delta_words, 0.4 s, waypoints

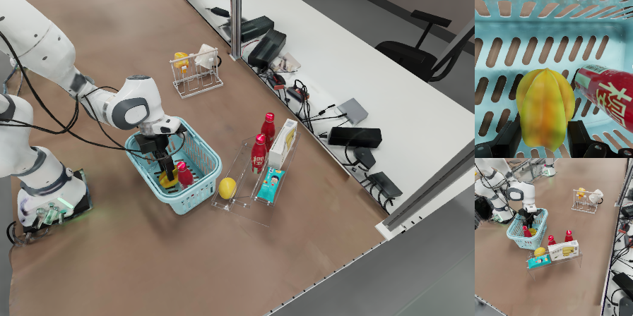R -259 827 540, 8 95 -30, 59 -29 -75, 48. Camera 891, 0 80 60, 100 0 0

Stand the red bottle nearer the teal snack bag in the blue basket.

R left 1 down 1 away 1 tipaway 0 open 11
